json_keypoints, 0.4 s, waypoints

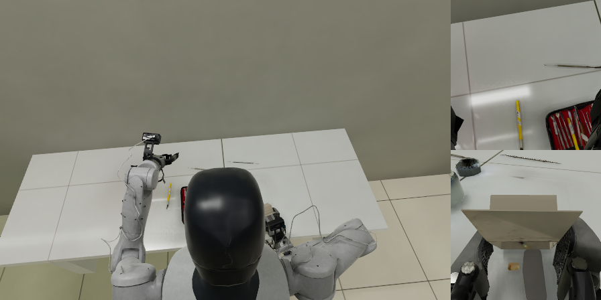R 336 -217 40, 96 26 4, 26 -96 0, 57. L 556 231 280, 81 -14 -57, -18 -98 -1, 120. Camera -101 -14 1234, 56 -2 -83, -9 -100 -3
{"right": {"points": [220.8, -248.1, 35.2, 326.4, -179.5, 39.9, 346.5, -253.6, 39.9]}, "left": {"points": [459.5, 247.4, 348.8, 543.9, 161.5, 279.3, 568.8, 299.5, 280.6]}}

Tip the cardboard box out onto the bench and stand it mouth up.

{"right": {"points": [232.3, -246.4, 46.9, 338.5, -179.4, 51.3, 357.8, -251.5, 51.6]}}
